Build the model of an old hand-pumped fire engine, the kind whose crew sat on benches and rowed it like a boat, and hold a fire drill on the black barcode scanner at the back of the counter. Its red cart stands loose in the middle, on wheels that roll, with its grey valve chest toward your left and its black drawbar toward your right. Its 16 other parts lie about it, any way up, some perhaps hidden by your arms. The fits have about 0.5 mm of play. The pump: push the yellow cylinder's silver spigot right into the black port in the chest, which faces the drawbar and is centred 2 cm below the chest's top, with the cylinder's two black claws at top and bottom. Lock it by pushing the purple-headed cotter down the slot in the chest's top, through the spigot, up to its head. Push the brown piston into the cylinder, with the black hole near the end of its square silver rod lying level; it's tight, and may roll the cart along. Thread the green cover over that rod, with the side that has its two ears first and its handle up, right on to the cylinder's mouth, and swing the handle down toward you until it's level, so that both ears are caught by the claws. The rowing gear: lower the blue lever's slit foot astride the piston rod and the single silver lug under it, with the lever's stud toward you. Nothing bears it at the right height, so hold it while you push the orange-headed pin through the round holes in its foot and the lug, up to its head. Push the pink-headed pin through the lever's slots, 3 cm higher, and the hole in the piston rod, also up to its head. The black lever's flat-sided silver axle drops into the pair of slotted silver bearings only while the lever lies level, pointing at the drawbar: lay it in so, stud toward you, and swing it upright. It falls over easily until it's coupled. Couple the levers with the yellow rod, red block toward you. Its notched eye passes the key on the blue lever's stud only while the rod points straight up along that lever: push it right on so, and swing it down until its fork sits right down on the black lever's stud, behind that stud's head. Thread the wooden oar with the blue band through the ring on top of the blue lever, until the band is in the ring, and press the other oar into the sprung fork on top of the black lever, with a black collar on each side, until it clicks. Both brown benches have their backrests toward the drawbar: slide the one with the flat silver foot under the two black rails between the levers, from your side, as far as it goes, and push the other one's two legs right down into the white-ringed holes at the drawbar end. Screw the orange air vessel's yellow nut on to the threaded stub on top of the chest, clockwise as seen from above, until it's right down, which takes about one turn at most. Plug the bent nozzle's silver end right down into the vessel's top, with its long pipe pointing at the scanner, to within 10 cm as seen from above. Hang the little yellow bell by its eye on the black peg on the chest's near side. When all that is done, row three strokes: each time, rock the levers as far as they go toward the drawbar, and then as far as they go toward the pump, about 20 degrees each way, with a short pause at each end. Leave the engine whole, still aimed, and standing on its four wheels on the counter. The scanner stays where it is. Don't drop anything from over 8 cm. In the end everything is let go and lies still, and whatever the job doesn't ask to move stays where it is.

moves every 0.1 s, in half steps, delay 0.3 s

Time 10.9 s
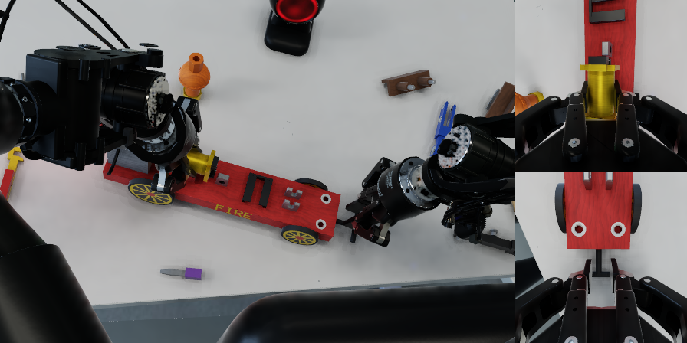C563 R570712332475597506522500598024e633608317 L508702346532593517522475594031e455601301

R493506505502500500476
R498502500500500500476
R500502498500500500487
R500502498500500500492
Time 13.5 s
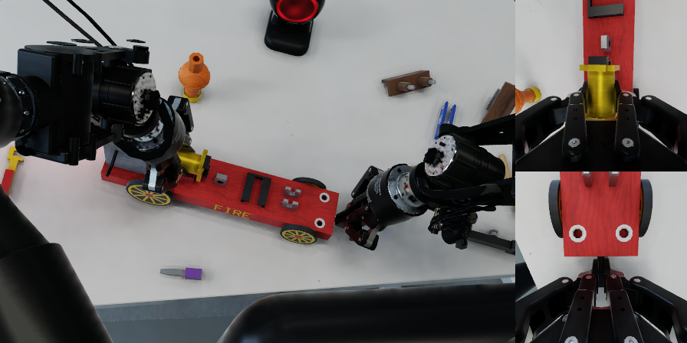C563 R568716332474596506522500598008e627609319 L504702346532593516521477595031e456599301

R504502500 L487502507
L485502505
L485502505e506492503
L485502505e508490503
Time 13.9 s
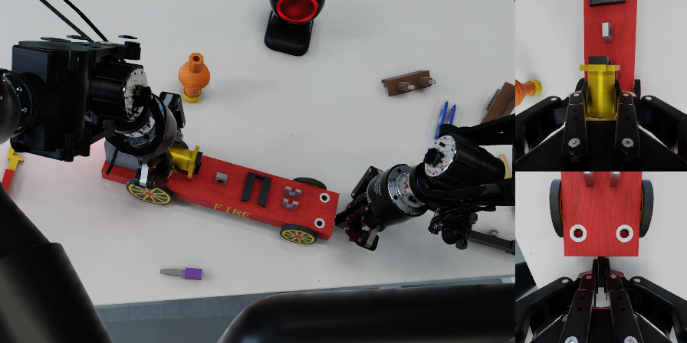C563 R568716332474596506522500598008e627609319 L502702347532593516521476595031e456598301

L490500503
L496500502
hold
hold
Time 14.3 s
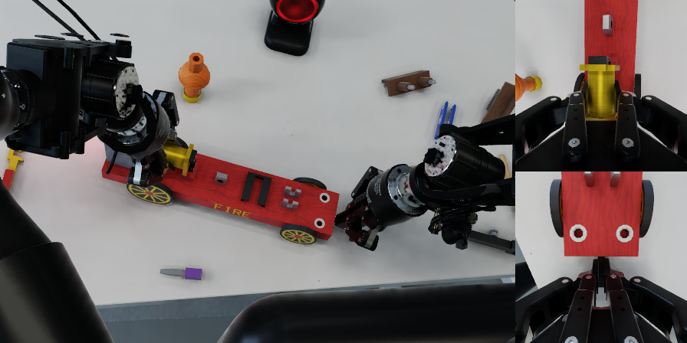C563 R568716332474596506522500598008e627609319 L500703348532593517520476595031e457597302

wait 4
R502500500500500500514 L498500502500500500514
R502500500500500500513 L498500502500500500509
R502500500500500500510 L498500502500500500507
hold
hold
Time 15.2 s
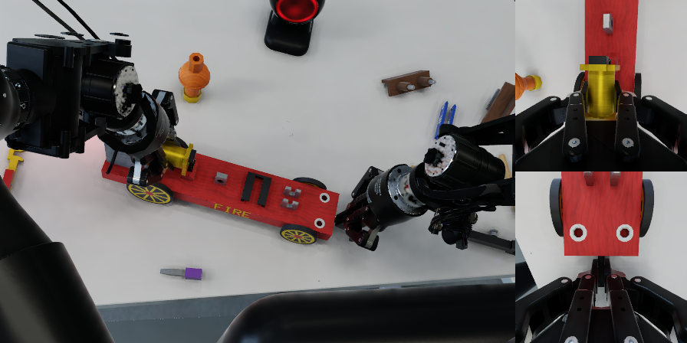C563 R569717332474597506522500598013e628609319 L500703348532593517520476595035e457597302

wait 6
R504480500 L494478495
R508458499 L491456493
R515448509502502498500 L493446489
R522450518506502499500e509442495 L498446482500498502500
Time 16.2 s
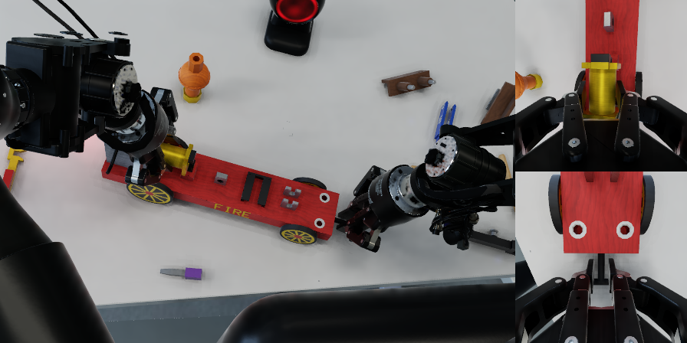C563 R569716331475597506522500598019e628608319 L499702348532593516520476595039e457596301

R533448537514504501500e517436488 L510456463495496506500
R543442552522506500500 L521462450493494509500e513450489
R554438567532508501500 L533474431491494511500e524452498
R560438570536510499500 L537482425493494515500
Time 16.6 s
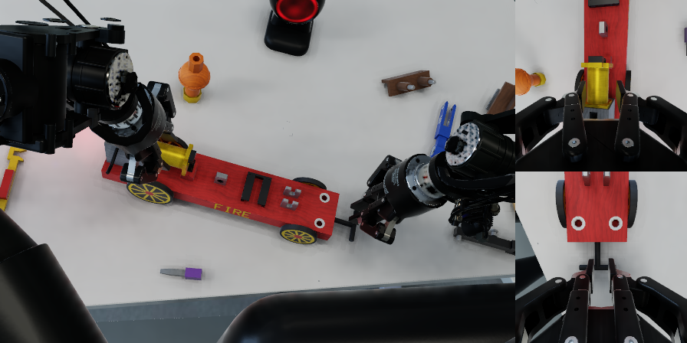C563 R573707333475596508523498597019e632600317 L499693344530594515520478596039e454589298

R564438570540512500500 L545500406488490521495
R560440568542512502500 L552512394484490523495
R560444564540512502500e540480464 L545546404484492523500
R560444564540512502500e533486467 L533574425488492521500
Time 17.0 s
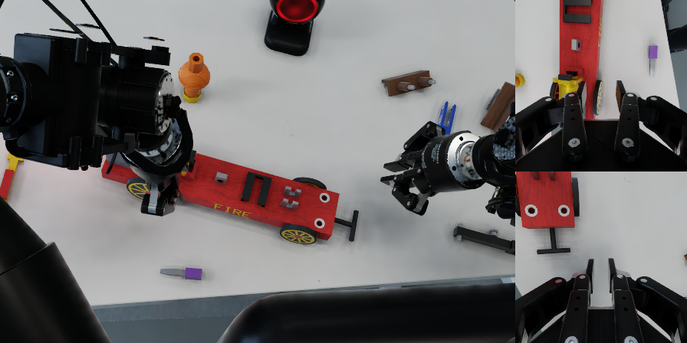C563 R583695347475592532528475593019e640592311 L504689329520597510513487598038e458582298

R558440564542512500500 L522586442489496515500e580552548
R560442562540512500500 L516584457491498509500e577544535
R559446560538510502500 L506566482497500506500
R562450562536512501500 L505556486
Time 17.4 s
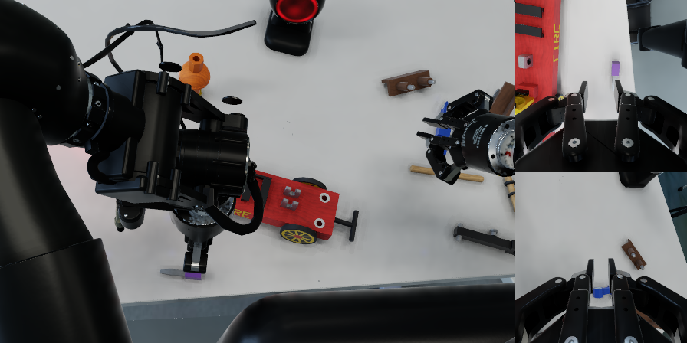C563 R595683361478577560535449579019e648588304 L512699313505600502506497600035e469588305

R561454558528510501500 L501532494e531512509
R555458551522508500500e524514476 L501512494e534492503
R546464543516508500500e522514478 L500498504
R543476534512508499500 L501498506
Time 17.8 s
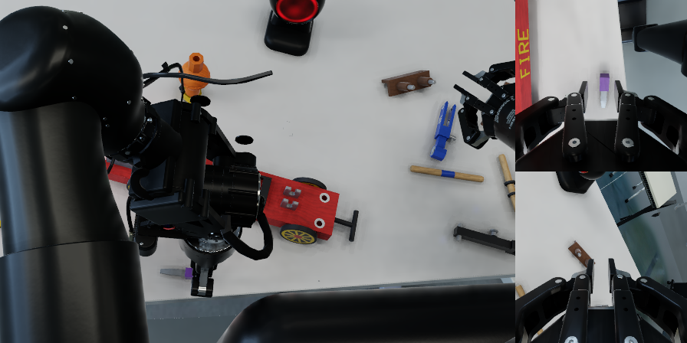C563 R605670374482557580540430559019e653589299 L514711309502600500505500600035e479595310

R525490516506504499500
R510498505 Le512494501
Le510494501
hold
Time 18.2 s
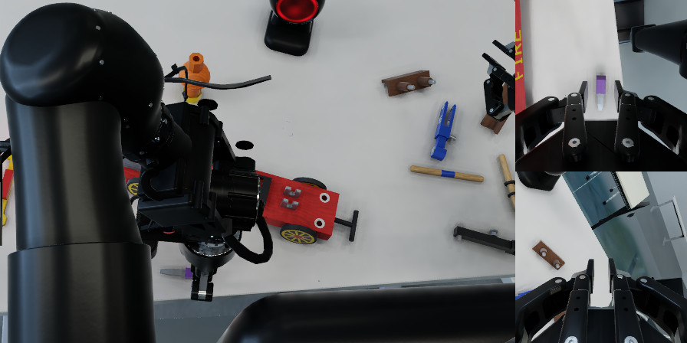C563 R613663382485547587542424549019e656590296 L514712309502600499505501600035e482594310

hold
hold
hold
hold
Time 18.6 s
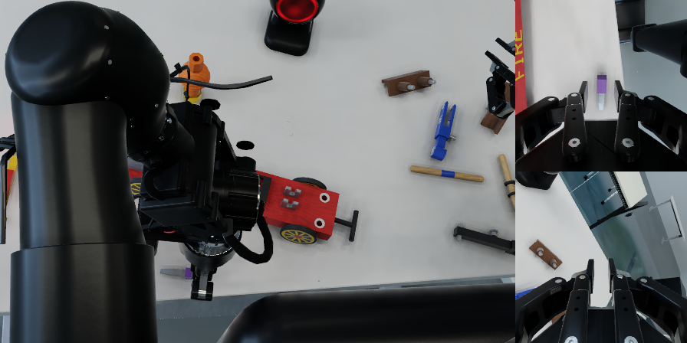C563 R614663383485547587542423548019e656591296 L514712309502600500506500600035e483593310

L500516500
L500532500500500502500
L499538494
L499538492
L499530494
L501522492
L501512494500500502465
